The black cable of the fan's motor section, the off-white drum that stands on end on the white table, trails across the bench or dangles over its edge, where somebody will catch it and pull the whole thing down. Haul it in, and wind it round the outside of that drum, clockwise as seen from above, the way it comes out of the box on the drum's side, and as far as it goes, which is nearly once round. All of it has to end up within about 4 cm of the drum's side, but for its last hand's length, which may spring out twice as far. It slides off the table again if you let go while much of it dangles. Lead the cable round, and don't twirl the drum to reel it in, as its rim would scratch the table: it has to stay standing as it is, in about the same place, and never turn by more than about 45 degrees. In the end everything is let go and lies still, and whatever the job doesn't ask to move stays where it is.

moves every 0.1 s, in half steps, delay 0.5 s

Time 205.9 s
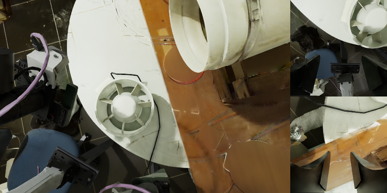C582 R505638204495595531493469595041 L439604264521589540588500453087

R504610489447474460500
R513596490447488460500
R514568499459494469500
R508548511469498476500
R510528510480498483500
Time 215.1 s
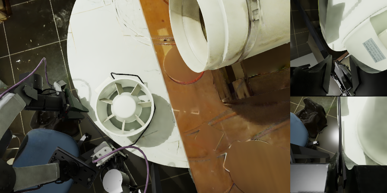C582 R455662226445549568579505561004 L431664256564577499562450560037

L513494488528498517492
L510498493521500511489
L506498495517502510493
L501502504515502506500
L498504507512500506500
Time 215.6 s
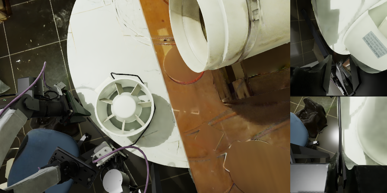C582 R455663226445549567579505561004 L435660252554583509569450552034

L496504508511500504500
L496504508511500504500
L497504510511500504500
L497504510511500504500
L497502510511500504500
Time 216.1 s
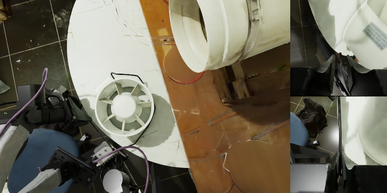C582 R455663226445549567579505561004 L437659249552584513571449549023

L498502507508500504500
L499502506
L501502502
hold
hold
hold
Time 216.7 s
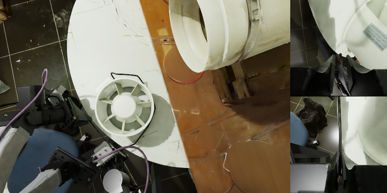C582 R455663226445550567579505561004 L437659250551585516572448547023

hold
L500500497500500500478
L503502498500500500478
L502502499500500500490
hold
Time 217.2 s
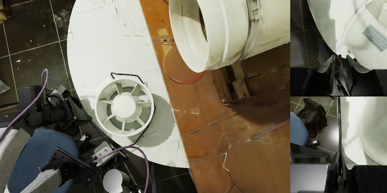C582 R455663226445550567579505561004 L437659250550585517572448546023

hold
hold
hold
hold
hold
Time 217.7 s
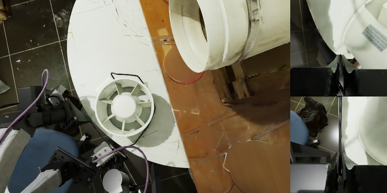C582 R455663225445550566579506561004 L437659250550585517572448547004

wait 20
R500496500502500499515
R500498500502500499515
R500498500500500500512
R498500497 L504496499
R495502494 L506494501
R495502494 L506496501
R507506482488500494517 L500500507496508501497
R517512472478502487517 L494506515492518506497
R520492467476504485526 L490512540493528510497
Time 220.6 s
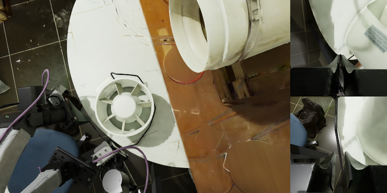C582 R455663226446550568580505560018 L436660250549586517573450546004

R526468468482506486516 L488512564498534514497
R530456467486508488520 L493514573502536513497
R534458462486510488511 L496516571502534513497
R540466457484512485507 L504518565501534512497
R545468453481512484500 L510520563499534508497
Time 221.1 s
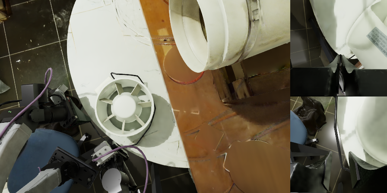C582 R456663225448555566580505559040 L436662252548587510576453544004

R548466454485514486500 L517522560498534507497
R549466455486514488500 L522524556496532505497
R549472458487514490500 L523520547498526504497
R548474464487514490500 L524516542497518502497
R537478472488512491500 L519512531495512504497
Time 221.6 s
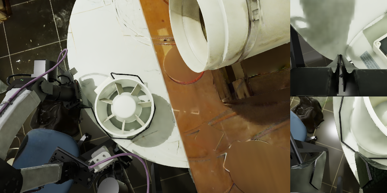C582 R461651222454558567583502556059 L437668268544590501587457526004

R526478481491510494500 L515508526492510503497
R519488486492508496500 L510506520494508505497
R516496485493506498500 L509506521498506504497
R515502486493506498500 L504502519
R513500488494506499500 L504502519
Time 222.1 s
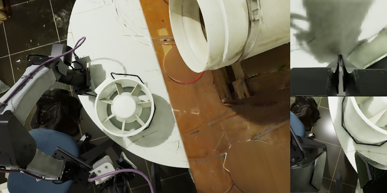C582 R466642217459560569586499551059 L442674278543590494590458514004

R513500490494506499500 L503502518
R512500489494506499500 L503502518
R510498493 L503502518
R506498495 L503502518
R504498499 L502502516
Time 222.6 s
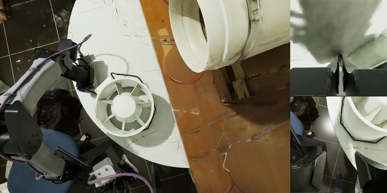C582 R467640216461562568586499550059 L443674279542590489591460513004

L500502513
L498502511
L497502510
L498502507
L496502505
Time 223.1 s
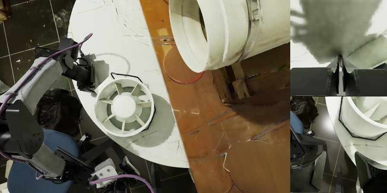C582 R469640215463563568588500548059 L444674280541590488591460512004

L498500504
hold
hold
hold
hold
